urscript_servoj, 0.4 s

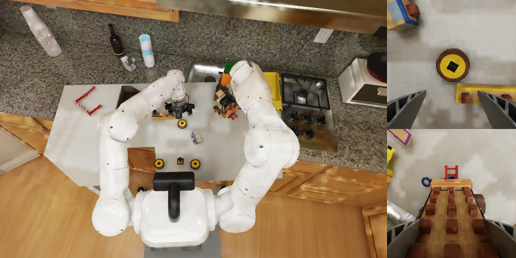R joints -109 77 92 -88 -63 -42 -37, 518 -255 227, 34 -3 -94, -54 82 -22, 78. L joints -28 -88 43 -58 -23 -47 -59, 524 -16 80, 8 -6 -99, 2 100 -6, 66. Camera -117 -39 1085, 48 -3 -88, -3 -100 2
servoj([-1.9036, 1.3508, 1.6133, -1.5289, -1.0922, -0.7341, -0.6522]) # right
rq_move(27) # right
servoj([-0.4966, -1.5414, 0.7426, -1.0163, -0.3986, -0.8215, -1.0226]) # left
rq_move(60) # left

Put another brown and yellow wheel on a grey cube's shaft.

rq_move(148) # right
servoj([-0.4470, -1.5486, 0.6417, -0.9613, -0.4925, -0.8175, -1.2444]) # left
rq_move(57) # left
